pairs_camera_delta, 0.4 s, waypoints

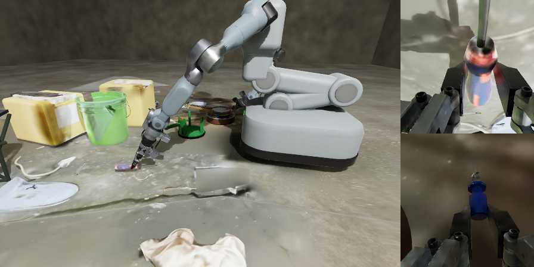R 268 -205 1905, -56 34 75, 70 -29 65, 17. L -345 166 1045, -54 79 29, 9 40 -91, 26. Camera 603, 0 -92 -40

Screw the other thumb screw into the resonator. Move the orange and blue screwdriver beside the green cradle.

R: position x=-2 y=-33 z=-15 rotation rx=-0.1 ry=+0.0 rz=+0.2 grip=-17 | L: position x=-2 y=-35 z=-12 rotation rx=+0.3 ry=+0.0 rz=+0.4 grip=-26
